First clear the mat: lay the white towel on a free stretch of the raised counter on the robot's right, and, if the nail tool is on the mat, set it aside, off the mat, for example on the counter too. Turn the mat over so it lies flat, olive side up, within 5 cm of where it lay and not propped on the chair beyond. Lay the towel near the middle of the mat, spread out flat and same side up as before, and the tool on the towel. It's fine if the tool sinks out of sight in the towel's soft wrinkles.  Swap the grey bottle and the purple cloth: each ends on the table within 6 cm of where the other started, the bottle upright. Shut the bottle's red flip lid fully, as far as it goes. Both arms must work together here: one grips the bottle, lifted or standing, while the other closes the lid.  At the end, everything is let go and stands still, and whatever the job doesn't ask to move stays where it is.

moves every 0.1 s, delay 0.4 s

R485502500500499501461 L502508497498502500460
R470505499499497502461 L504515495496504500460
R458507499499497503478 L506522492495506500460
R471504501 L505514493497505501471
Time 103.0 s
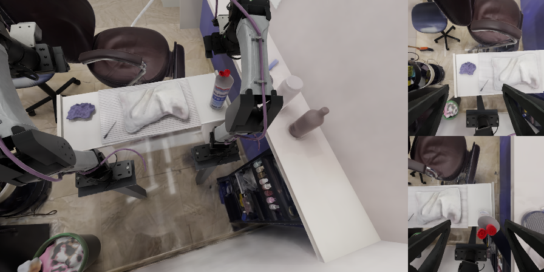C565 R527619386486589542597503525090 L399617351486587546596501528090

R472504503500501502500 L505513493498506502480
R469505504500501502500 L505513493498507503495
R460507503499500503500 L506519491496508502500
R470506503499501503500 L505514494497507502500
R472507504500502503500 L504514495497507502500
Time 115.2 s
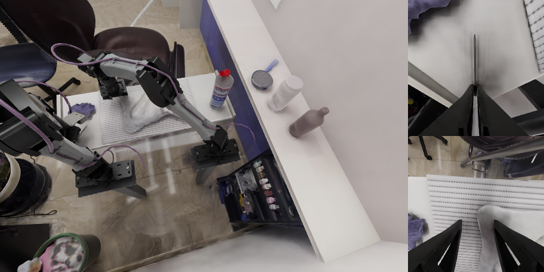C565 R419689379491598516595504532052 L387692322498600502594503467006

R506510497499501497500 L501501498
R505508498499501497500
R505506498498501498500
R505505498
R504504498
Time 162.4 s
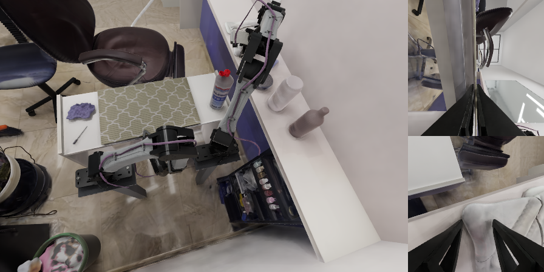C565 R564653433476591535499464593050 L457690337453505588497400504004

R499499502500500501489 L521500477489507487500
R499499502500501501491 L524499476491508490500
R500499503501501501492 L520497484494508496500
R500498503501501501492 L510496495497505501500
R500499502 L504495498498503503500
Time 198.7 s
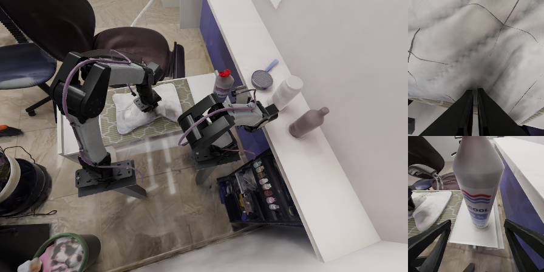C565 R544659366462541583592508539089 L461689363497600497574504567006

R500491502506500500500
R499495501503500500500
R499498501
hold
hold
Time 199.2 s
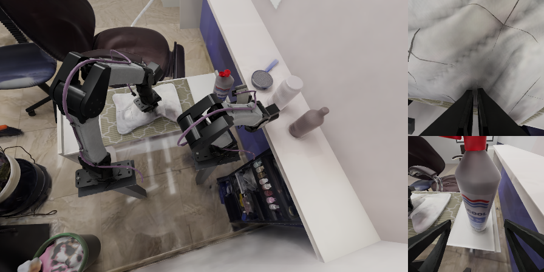C565 R545656367462536585592503539089 L461689363497600497574504567006

hold
hold
hold
hold
hold
hold
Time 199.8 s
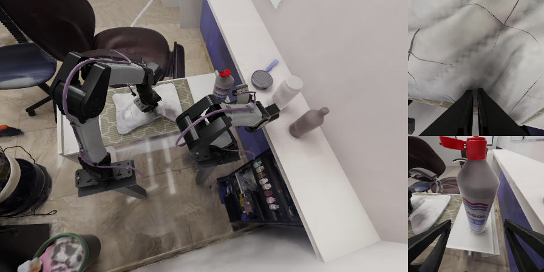C565 R545655367462535586592503539089 L461689363497600497574504567006

hold
L500500499500500501540
L500500499500500501540
L499500499500500501540
L498500498499500501517
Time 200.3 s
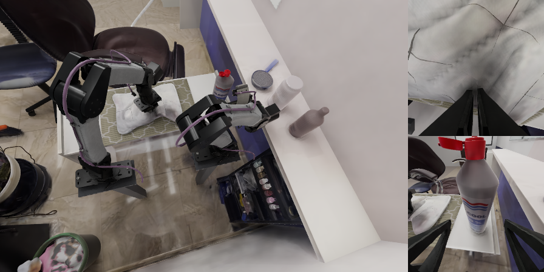C565 R545655367462535586592504539089 L461689363497600497574504567006

L499499498499500500510
L499499498
L500499498
L500499498
L500499498
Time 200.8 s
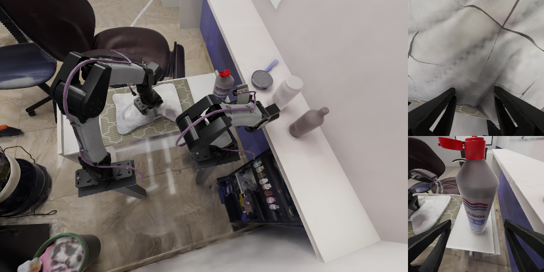C565 R545655367462535586592504539089 L461689364497600498574504567059

L500484498
L500469498
L500461498
L492452498501497500500
L485445500503495499500
L485449501504495498500
L474460502504489499500
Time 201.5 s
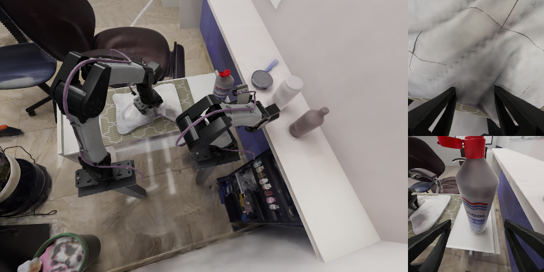C565 R545655367462535586592504539089 L461687363495600495574507567059

L465473500503486499500
L461479499502484499500
L457482497503482499500
L458484497503482499500
L458484497504482499500
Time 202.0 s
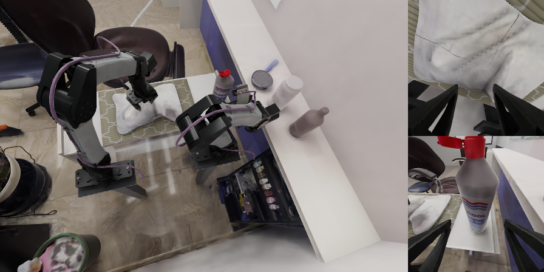C565 R545655367462535586592504539089 L454676363496600495568506573059

L458485499504482500500
L457485499505482500500
L458485499505483500500
L457485499505482500500
L456485501506483501500
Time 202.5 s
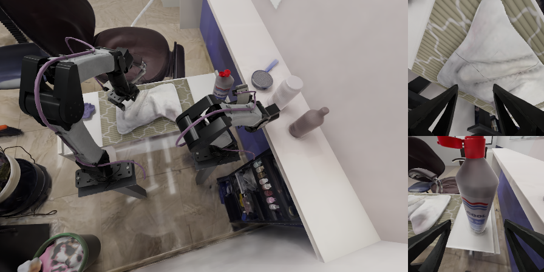C565 R545655367462535586592504539089 L435676361497600493549508587059

L457486500505483501500
L457486500505483501500
L456486501505483501500
L456487502505483502500
R497504505 L455487504505483502500
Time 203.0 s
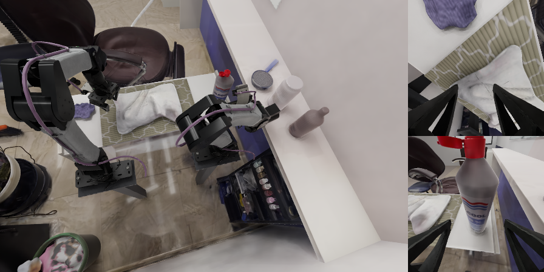C565 R545655367462535586592504539089 L417676360499600492526508596059

R495508510 L454488505505483502500
R494511513 L454488505504483502500
R498512516 L454492504504482502500
R501512520500504501500 L454495504504481502500
R504510519500504501500 L462496504503484502500
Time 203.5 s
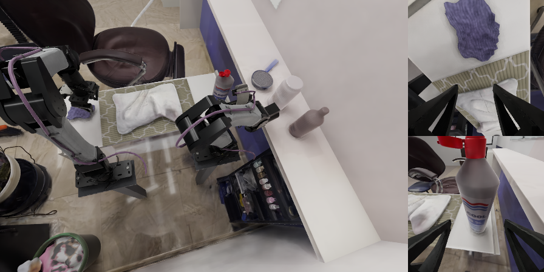C565 R543656368461535585591503541089 L399676358501600492503508600059

R505507519501505500500 L473505506504489503500
R507504519502505499500 L484511508504495503500
R505504517502505498500 L489515508504497503500
R506504515502505498500 L491516505504498503500
R507502512502505498500 L491509505504498503500
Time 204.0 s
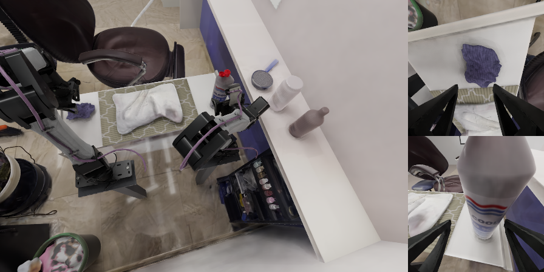C565 R539662373459536584590505542089 L384679357502600492482508598059

R506502511502504498500 L491505506504498503500
R505502511502503498500 L492503507504499503500
R503503510502503498500 L493504505503499503500
R503502510502503498500 L495503503503499502500
R503501509502503498500 L494502504503499502500
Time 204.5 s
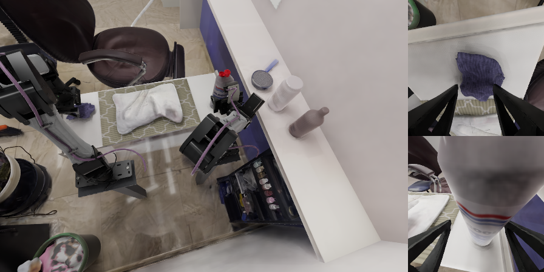C565 R539664377460536584591505541089 L382686357502600493481507598059

R504501509502503498500 L494502504503499502500
R503503508502503498500 L494503504503499502500
R503503506502503499500 L495502503502499502500
R503501505502502499500 L495502502
R505499504502502498500 L495501501
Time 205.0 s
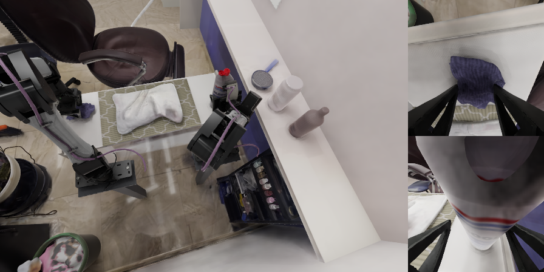C565 R538666380460536584591505541089 L382690358501600494481506598059

R504498503502502498500 L496501501
R504498503502502498500 L496501501
R503498502 L496501501
R502499502 L496501500
L497500500
